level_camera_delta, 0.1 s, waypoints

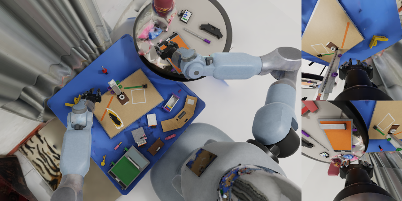R 43 1077 433, -41 71 57, -81 0 -59, 39. L -276 1206 247, 2 80 59, -100 -2 7, 25. Camera 1304, 0 99 15, 100 0 0

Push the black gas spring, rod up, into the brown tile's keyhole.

R500500500500500500500 L500490550498498500499
